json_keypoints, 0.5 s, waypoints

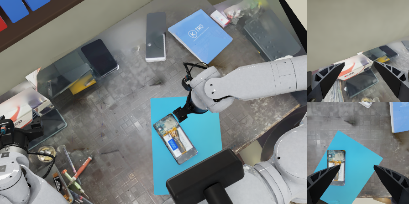R 281 -161 97, 13 3 -99, 13 -99 -1, 89. L 470 320 197, 80 -19 -57, -25 -97 -4, 90. Camera 49 102 1249, 26 -13 -96, -46 -89 0
{"right": {"points": [264.6, -164.6, 215.8, 273.7, -107.1, 97.5, 288.0, -215.3, 96.3]}, "left": {"points": [374.2, 342.5, 265.5, 456.0, 266.8, 194.8, 484.0, 372.9, 198.8]}}

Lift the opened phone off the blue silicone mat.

{"right": {"points": [238.2, -73.2, 152.8, 232.9, -18.9, 32.8, 243.8, -127.5, 32.8]}}
